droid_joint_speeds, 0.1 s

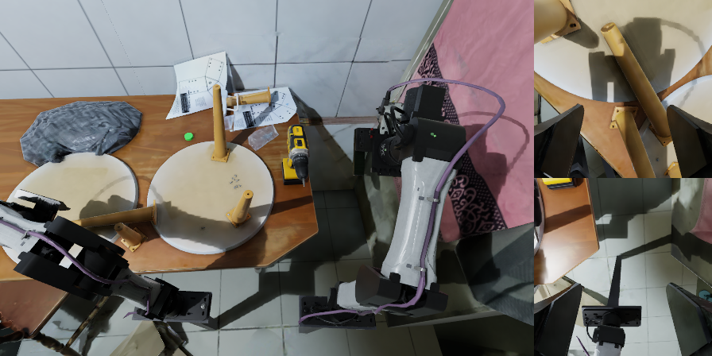R joints -12 85 111 -86 -6 -10, 275 -276 322, 50 1 -86, 0 -100 -1, 87. L joints 71 94 79 -51 21 -9, 175 543 156, 45 24 -86, 88 -30 38, 86. Camera -96 -26 891, 51 1 -86, 4 -100 1

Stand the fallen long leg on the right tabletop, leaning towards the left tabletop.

[0.00, 0.00, 0.00, 0.00, 0.00, 0.00, 0.00, -0.28, 0.46, 0.54, -0.61, -0.07, -0.50, 0.00]
